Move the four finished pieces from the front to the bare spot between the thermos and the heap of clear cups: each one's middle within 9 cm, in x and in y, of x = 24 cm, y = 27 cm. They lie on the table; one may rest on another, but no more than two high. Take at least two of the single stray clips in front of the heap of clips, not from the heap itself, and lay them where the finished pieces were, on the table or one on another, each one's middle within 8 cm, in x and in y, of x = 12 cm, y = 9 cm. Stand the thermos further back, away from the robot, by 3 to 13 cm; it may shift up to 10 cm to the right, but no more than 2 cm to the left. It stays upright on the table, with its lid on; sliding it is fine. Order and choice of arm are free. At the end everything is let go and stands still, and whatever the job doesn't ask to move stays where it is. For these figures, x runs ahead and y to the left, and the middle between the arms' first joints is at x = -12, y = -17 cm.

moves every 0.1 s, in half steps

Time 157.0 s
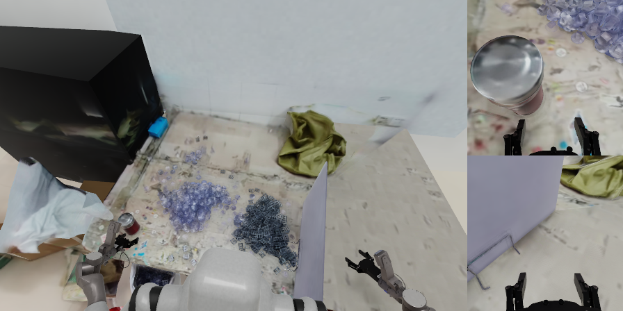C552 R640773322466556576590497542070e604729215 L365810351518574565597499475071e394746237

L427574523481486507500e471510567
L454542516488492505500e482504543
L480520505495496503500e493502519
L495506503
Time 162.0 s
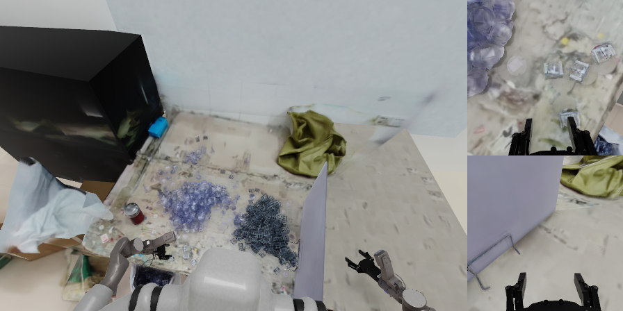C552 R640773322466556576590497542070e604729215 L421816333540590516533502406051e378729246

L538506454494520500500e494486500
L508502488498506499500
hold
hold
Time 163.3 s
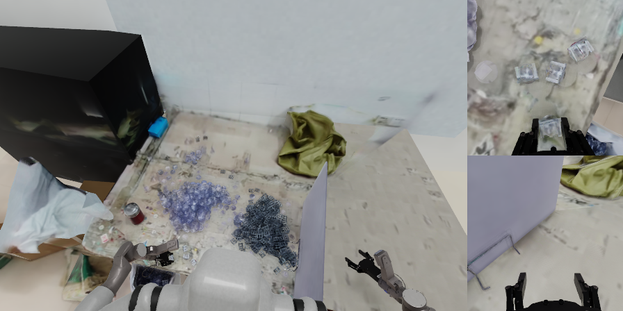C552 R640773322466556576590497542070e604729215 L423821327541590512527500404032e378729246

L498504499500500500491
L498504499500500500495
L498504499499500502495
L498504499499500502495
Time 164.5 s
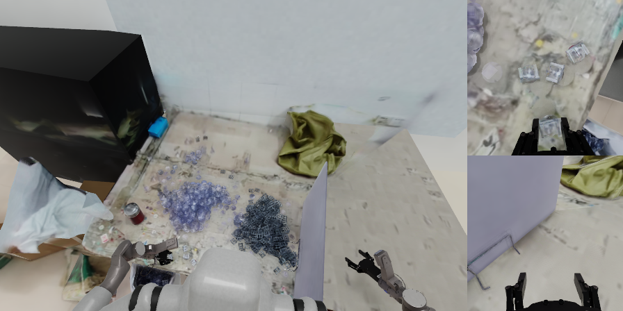C552 R640773322466556576590497542070e604729215 L422816327541591511527500404032e378727245

hold
L493502510502494501500e502504501
L470506541502482501500e504516509
L440510581503464503500e508532525
L416512608503452503500e510544540
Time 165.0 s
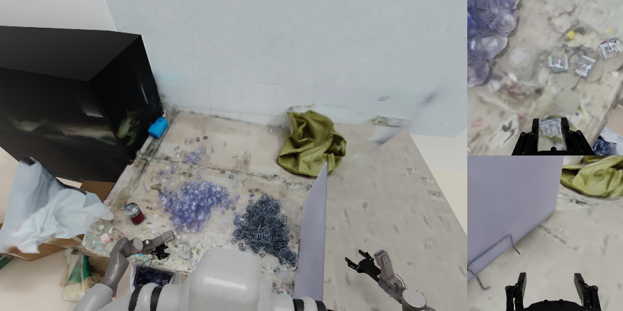C552 R640773322466556576590497542070e604729215 L414818338537591519544501410032e378731248

L409508618502446501500e511548549
L410504616502446501500e513546558
L421500605502450499500e511538557
L440498581501460496500e509528548
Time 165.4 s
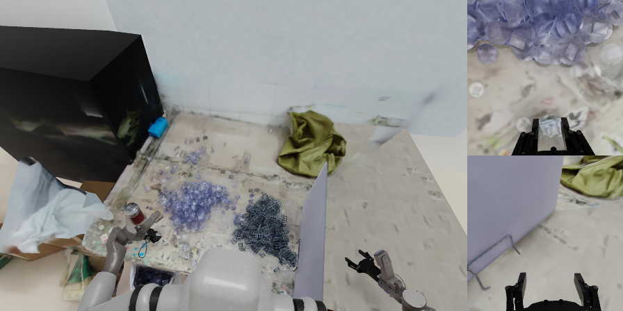C552 R640773322466556576590497542070e604729215 L399819357529591530571501429032e380738257

L463498550499476496500e507516533
L488498522501492498500e504508516
L498500506
hold
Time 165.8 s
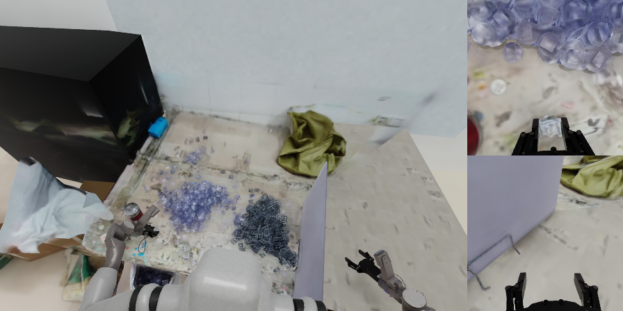C552 R640773322466556576590497542070e604729215 L394818363527590533578500437032e381740261

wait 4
L501506498
L501508498
L500510500
L499510502
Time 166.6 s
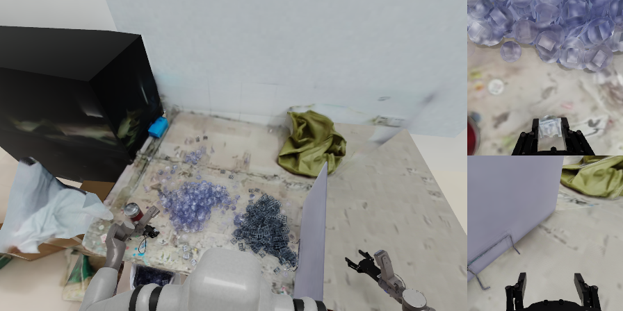C552 R640773322466556576590497542070e604729215 L394820363527590533577500437032e382741261

L499510502
L500510500
L498506499
hold
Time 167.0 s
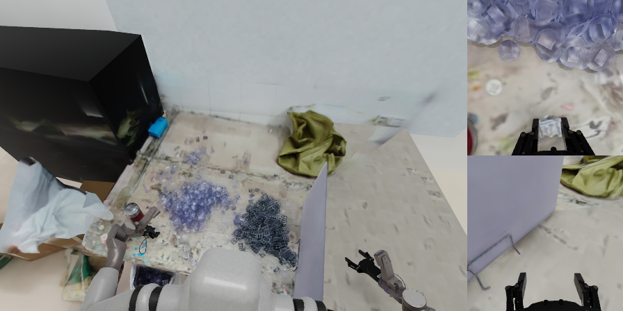C552 R640773322466556576590497542070e604729215 L395821363527590533577500437032e382741261

hold
hold
hold
L499498502500498500525
L499498502500498500525
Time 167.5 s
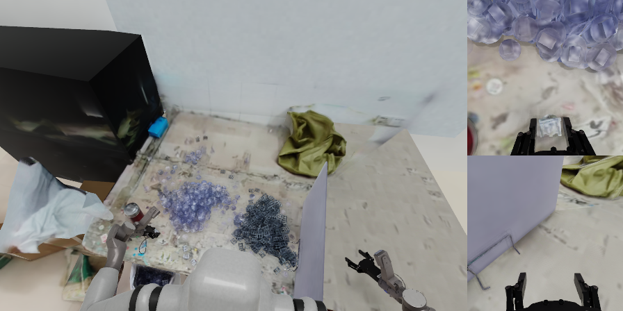C552 R640773322466556576590497542070e604729215 L394821363527591533578500437045e382741261

L500486500500500500518
L501472502
L501466502
L499466502
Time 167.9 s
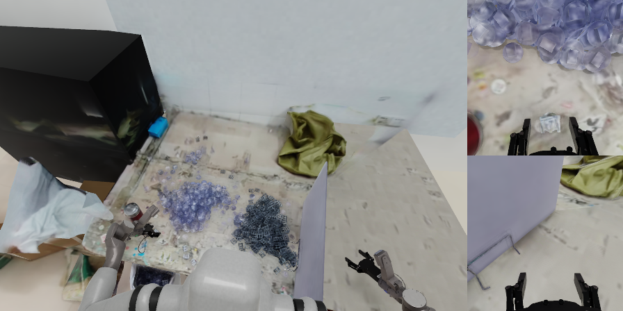C552 R640773322466556576590497542070e604729215 L394817363527591533578500437056e381740261

L500466500
L500474500
L502486501
L502496501
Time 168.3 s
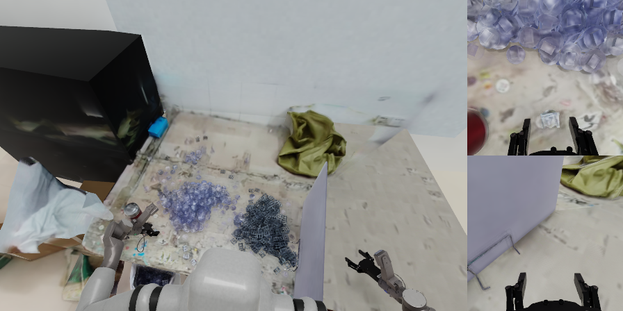C552 R640773322466556576590497542070e604729215 L394813363526591533578500437056e380738260

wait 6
L504498501e500498500
L512500503502500501500e499498498
L523500508506500502500e499496496
L535502508510502501500e498496491
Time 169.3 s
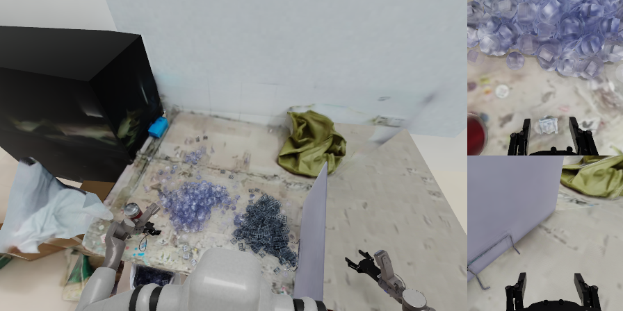C552 R640773322466556576590497542070e604729215 L397812365526589536578502437056e380738260

L546502507511502499500e497494489
L555502503511500499500e497492489
L562502501513500499500e495490488
L571502493511498497500e495488486
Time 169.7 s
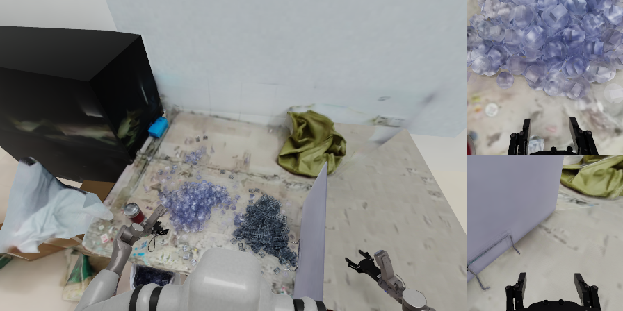C552 R640773322466556576590497542070e604729215 L408812366527585545579507439056e379736258

L575502485510496494500e495488486
L574502479507494496500e495488486
L573502470505492495500e495488486
L572502464504492493500e495488486
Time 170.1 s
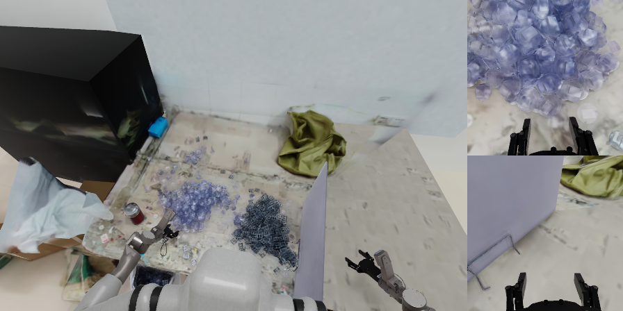C552 R640773322466556576590497542070e604729215 L422812363527582551583507445056e378734255

L566502456502490494500e495486486
L560504450497488495500e495486488
L555504445495488495500e495488488
L547504444495490496500e497488489
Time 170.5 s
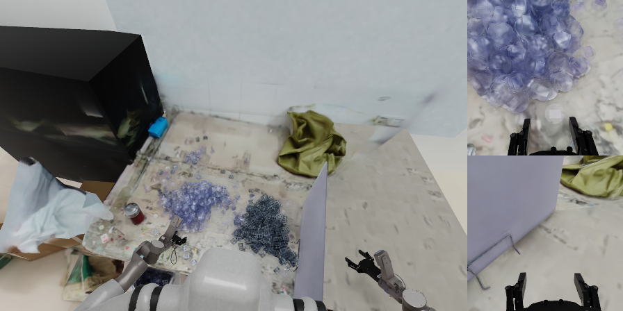C552 R640773322466556576590497542070e604729215 L432812355525581553588504452056e377732254

L540502445492490498500e496488491
L530502450492490498500e496490493
L524502457494494498500e498492493
L517502467496496499500e498494493
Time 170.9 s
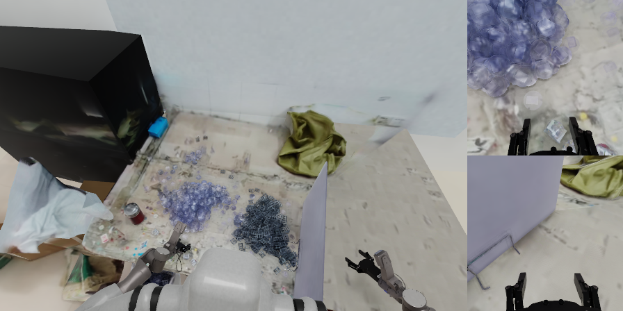C552 R640773322466556576590497542070e604729215 L439813344523583550591501458056e377730252

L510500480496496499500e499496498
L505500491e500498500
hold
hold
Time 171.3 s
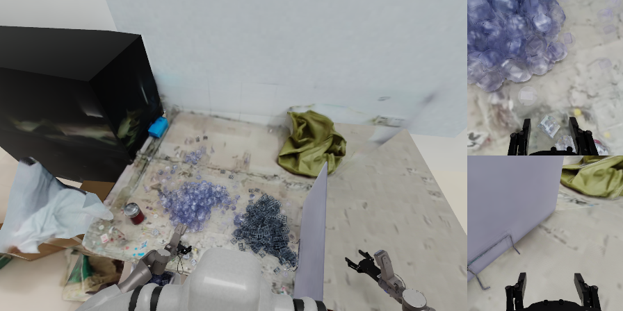C552 R640773322466556576590497542070e604729215 L440813343522584550591500459056e377730252

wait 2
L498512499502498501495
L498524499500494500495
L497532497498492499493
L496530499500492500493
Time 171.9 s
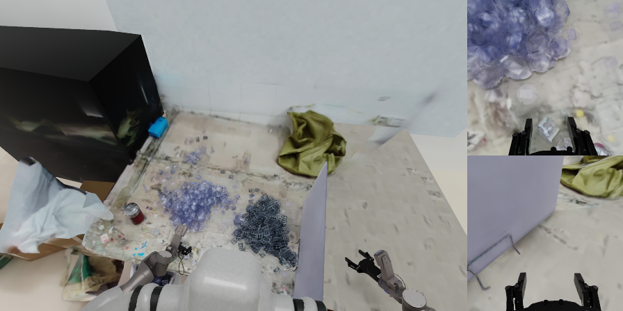C552 R640773322466556576590497542070e604729215 L439817342521584550593500463049e378733251

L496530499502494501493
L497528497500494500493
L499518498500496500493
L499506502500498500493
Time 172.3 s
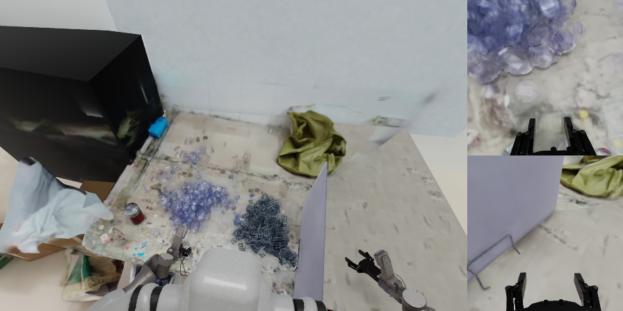C552 R640773322466556576590497542070e604729215 L439821342519584551594500465040e380735250

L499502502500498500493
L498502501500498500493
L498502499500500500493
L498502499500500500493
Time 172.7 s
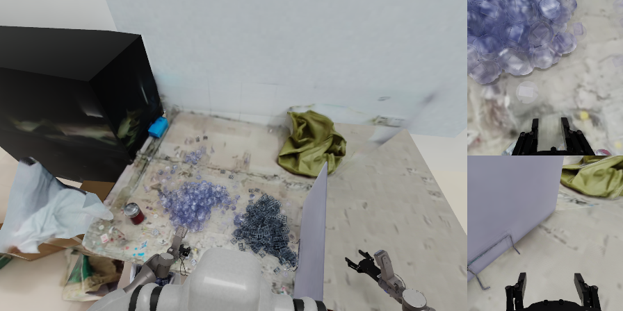C552 R640773322466556576590497542070e604729215 L439821342519584551594500466032e380736250

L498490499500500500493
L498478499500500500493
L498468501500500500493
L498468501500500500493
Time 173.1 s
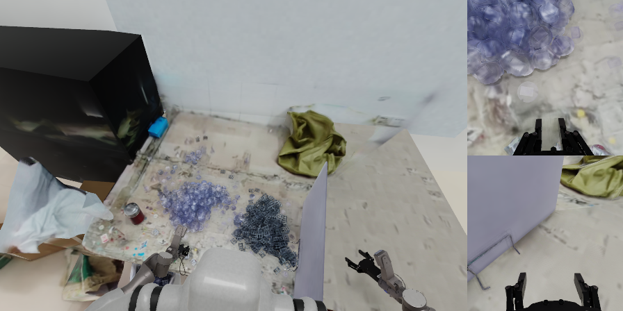C552 R640773322466556576590497542070e604729215 L439818342519584551594499466023e379734250

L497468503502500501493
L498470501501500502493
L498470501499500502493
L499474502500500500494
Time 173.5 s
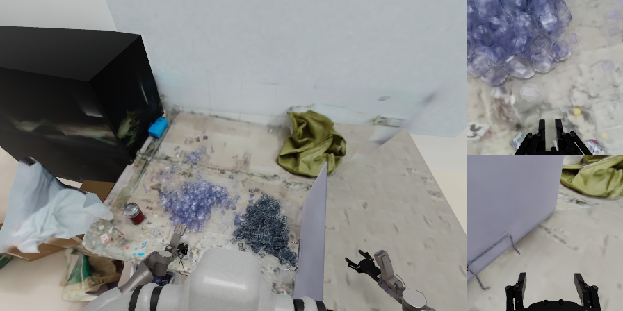C552 R640773322466556576590497542070e604729215 L439811342519584551594500465013e378731249

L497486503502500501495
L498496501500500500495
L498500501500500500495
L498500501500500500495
